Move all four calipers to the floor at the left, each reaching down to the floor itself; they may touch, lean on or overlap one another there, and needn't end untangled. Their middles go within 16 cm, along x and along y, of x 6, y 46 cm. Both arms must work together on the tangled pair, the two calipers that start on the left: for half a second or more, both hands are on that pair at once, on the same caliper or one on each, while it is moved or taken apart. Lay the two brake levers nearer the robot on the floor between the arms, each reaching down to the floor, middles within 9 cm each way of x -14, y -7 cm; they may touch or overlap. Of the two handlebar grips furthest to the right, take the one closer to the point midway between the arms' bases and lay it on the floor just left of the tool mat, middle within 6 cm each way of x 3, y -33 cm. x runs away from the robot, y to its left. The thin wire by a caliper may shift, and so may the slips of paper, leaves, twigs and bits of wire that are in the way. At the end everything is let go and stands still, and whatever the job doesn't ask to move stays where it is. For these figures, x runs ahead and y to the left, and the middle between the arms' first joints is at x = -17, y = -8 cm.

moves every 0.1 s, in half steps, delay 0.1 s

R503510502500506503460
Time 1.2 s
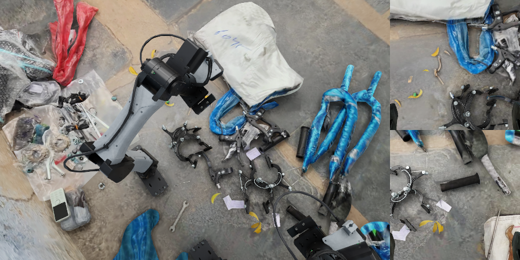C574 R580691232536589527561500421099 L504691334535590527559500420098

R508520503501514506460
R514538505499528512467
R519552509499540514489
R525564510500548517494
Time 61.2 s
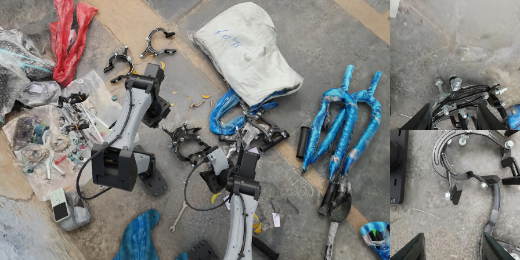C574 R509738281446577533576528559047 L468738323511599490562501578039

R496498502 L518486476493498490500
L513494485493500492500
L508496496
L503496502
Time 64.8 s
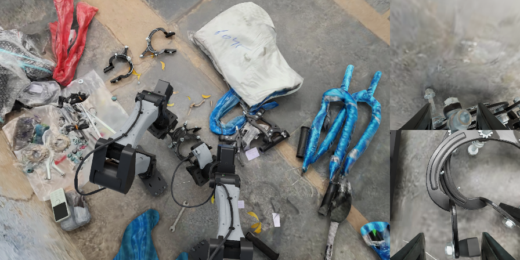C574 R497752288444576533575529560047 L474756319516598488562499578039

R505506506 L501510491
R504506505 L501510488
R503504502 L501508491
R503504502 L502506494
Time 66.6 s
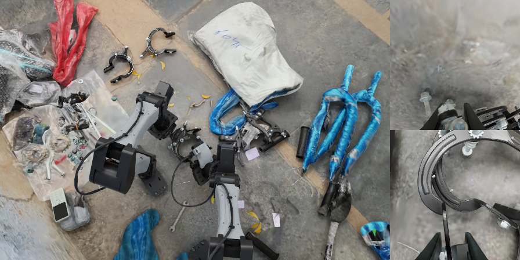C574 R498753288445577533575529559020 L475757317516598487561500579016

R501424506 L502428501
R503424510507502498490 L503434502
R502434507507502498490 L504444501
R502452507506502499490 L503462500
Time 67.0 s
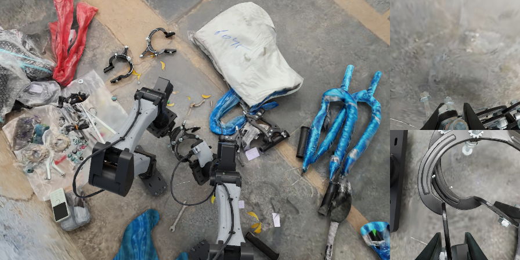C574 R497747288444577531575530559020 L474750317515598486561502579016

R504462508506502499490 L504472501
R505466511507502498490 L505476504
R503468512508502499490 L506478505
R505468514508502499490 L507478508505500496490
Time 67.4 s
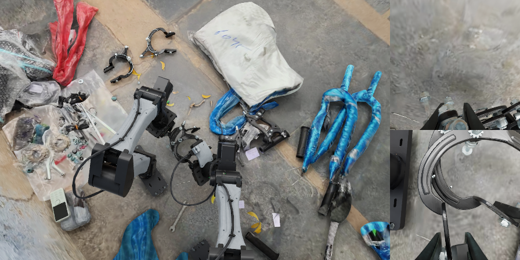C574 R497746287444577530574531559020 L474749317515598485561503579016

R505468514508502499490 L507478508505500496490
R505472514508502499490 L505480506505500496490
R503478510508502499490 L506488505
R501486508506502499490 L505496504
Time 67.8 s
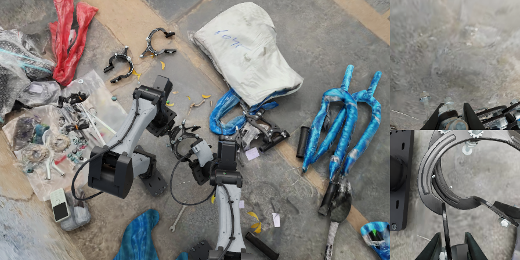C574 R497744287444577531575530559020 L474746317515598487561501579016

R501490508 L503502502
R501492508
R501492508
R500494507
R500494507
R500494507
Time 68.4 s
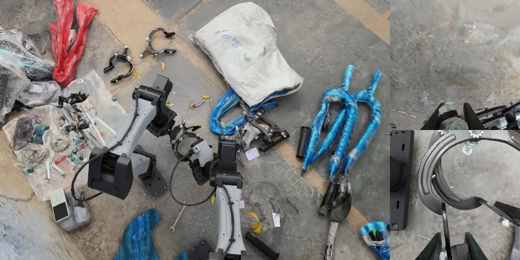C574 R498743287445577532575530559020 L474745317516598487561500579016

R500494507
R500494507
R500496507
R499498504
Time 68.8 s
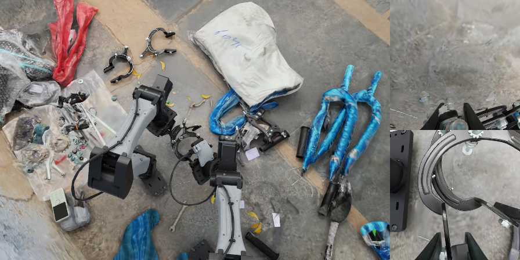C574 R498742288445577533576529559020 L475746318517598487561500579016

hold
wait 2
R491500519 L493500517499502502490
R484500535502502501490 L489500536499504502490
R478502558 L484500560500506500490
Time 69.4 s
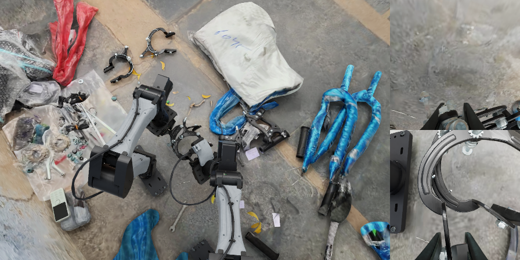C574 R498741290446576535576527559020 L474746319516598485562502579016

R471512568497506500490 L480496579506508499490
R469526566490508500490 L478494591508510499490
R469528566489510502490 L480494592508512499490
R471528568489510502490 L478494591507512498490
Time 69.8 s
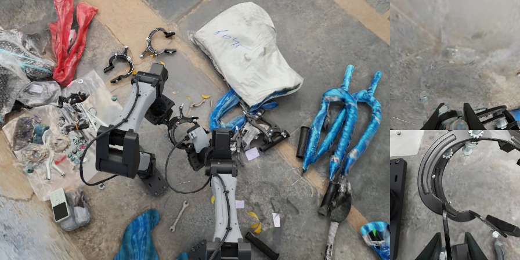C574 R494739301446575539577525559020 L472747329515597483563503578016

R471528568490510500490 L478494591507512498490
R469530566488510499490 L478496588506510499490
R469530566488510499490 L476496587506510499490
R470530565488510499490 L476496584506510499490
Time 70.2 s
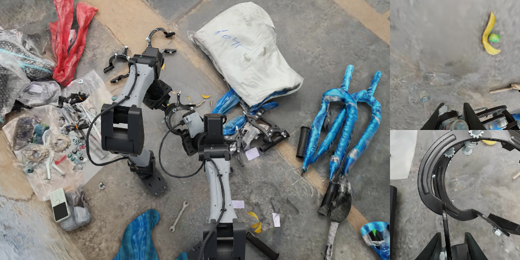C574 R490739314447575541579526555020 L469747343515597484566502575016

R468532564488508499490 L474496580503510500490
R468532561488508499490 L473496577502510501490
R468532561488508499490 L473496574499510502490
R468532561488508499490 L473496572499510502490
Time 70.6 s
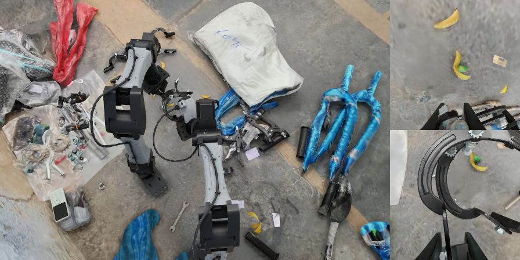C574 R485739326449575543582526552020 L466747357515598486570500572016

R468532561488508499490 L471496570497510500490
R468534561488508499490 L471498568497508500490
R468534561488508499490 L471498568497508500490
R468538561488508499490 L471500563496508502490
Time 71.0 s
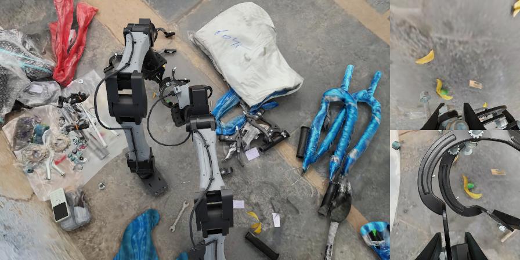C574 R481739339450574545583526549020 L463747371515598486573499569016

R469542556490508497490 L472502559494508501490
R477542535490506497490 L477502535493506502490
R481552523488506496490 L481514523492506501490
R484558515488506496490 L483520513492506501490
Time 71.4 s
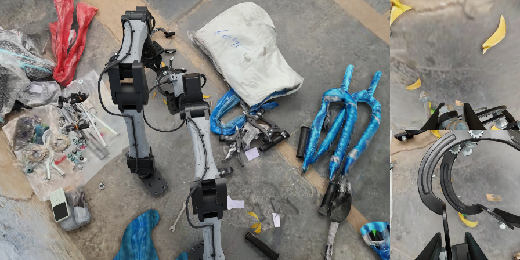C574 R477740349452574546585527546020 L461748382514598487575498566016

R486564519490506497490 L485522517494504501490
R485564517490506497490 L485522514494504501490
R490562510491504496490 L485520507
R492558504492502497490 L488516503
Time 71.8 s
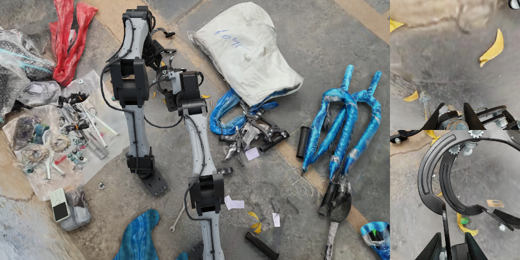C574 R476744352452575546586528543020 L460752385514598485577499564016

R493556500494502495490 L488516499
R494558501494502495490 L488518499
R494564501494502495490 L487524501
R494570501494502495490 L488530499
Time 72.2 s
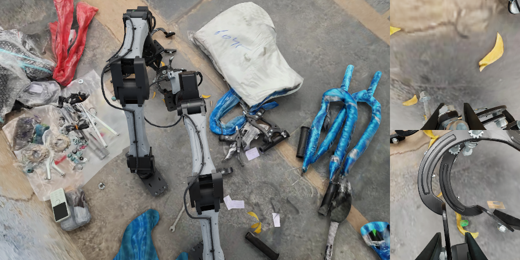C574 R475745353453575546586528542020 L460753386514598484578499563016

R496568499494502495490 L488526499
R496562499494500495490 L487520498
R496556499495500496490 L487514498
R496552499495500496490 L488510496
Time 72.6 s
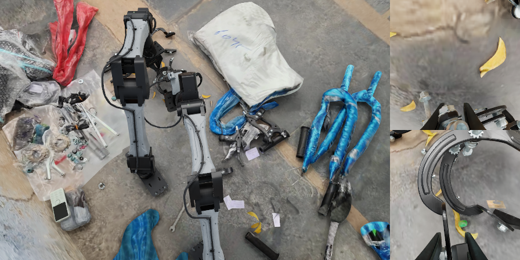C574 R475747353453575546586528542020 L460755386514598484578499563016

R497552498494500495490 L488510496
R495552496494500495490 L489510495
R498548496492500497490 L489508495
R499540494492500497490 L494506495
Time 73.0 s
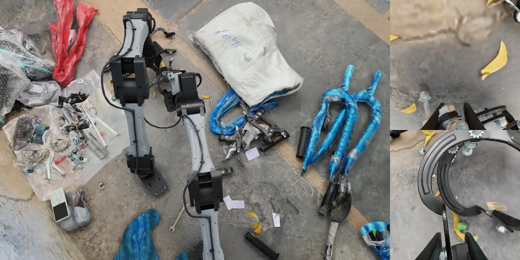C574 R475749353453575546586528542020 L459756386514598484577499563016

R502524494 L498502496
R503514492
R503512492
R501508491
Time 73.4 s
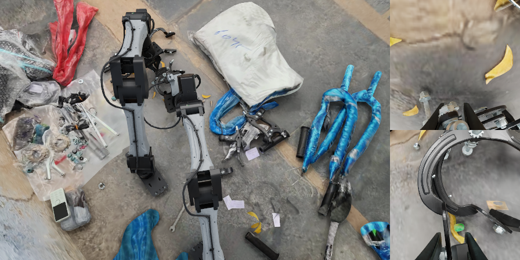C574 R474752354454576546587527542020 L458757386513598484577500564016

R501508491
R501508491
R501508491
R501508491
R500508493
R500508493
R500508493
R500508493
R500508493
R500506493
R502506494
R502506494
R501506496
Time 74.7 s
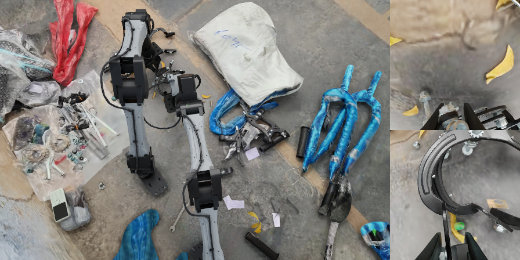C574 R474752353454576545587528542020 L458757386514598484577500564016

R500506497
R500506497
R501506498
R500496507
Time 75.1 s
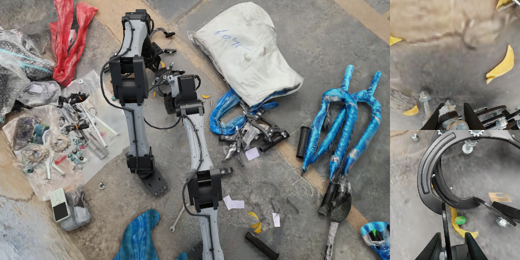C574 R475753352454578543587528541020 L458757386514598483577500564016

R500496507
R500496507
R500496507
R500496507504502501525 L499498502500500500524
R500496507504502501525 L499498502500500500524
R500496507504502501522 L499498502502500501521
R501496506 L501500513
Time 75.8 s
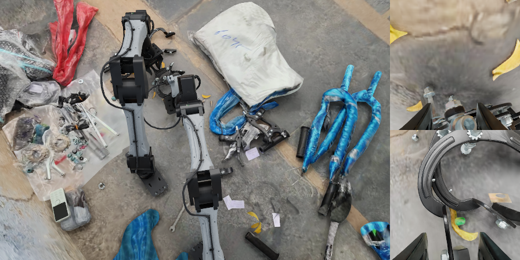C574 R474754352454578543587528541043 L458757384514597481577502564038

R499494504 L501500513
R500494503 L501500513
R510480490 L501494513507502500500
R519466477 L501486513509504501500
